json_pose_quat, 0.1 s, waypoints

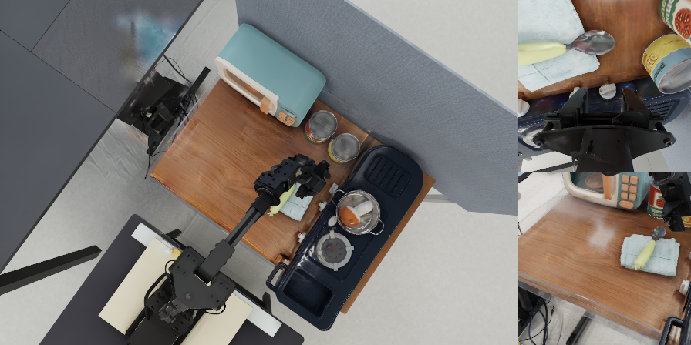R 418 -93 75, 17 -46 -87, 98 -2 20, 43. Camera 316 -1 920, 4 4 -100, 60 -80 0
{"arm": {"position": [0.418, -0.093, 0.075], "rotation": [0.235, 0.706, 0.661, -0.097], "gripper": 0.043}}

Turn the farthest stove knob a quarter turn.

{"arm": {"position": [0.387, -0.026, 0.110], "rotation": [0.127, 0.699, 0.698, -0.091], "gripper": 0.044}}
